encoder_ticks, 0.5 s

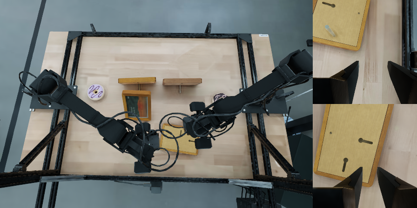R joints 31 95 61 -41 5 24, -154 -154 75, -5 26 -96, 100 9 -3, 19. L joints -32 118 91 -34 -8 -36, -252 22 93, -14 -47 -87, -98 -5 18, 38. Camera -299 -6 884, 30 1 -95, 2 -100 -1
2402,3132,2743,1583,2110,2316,19,1687,3390,3081,1662,1953,1637,38

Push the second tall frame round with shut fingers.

2413,3120,2731,1567,2118,2352,20,1691,3417,3112,1659,1953,1639,39
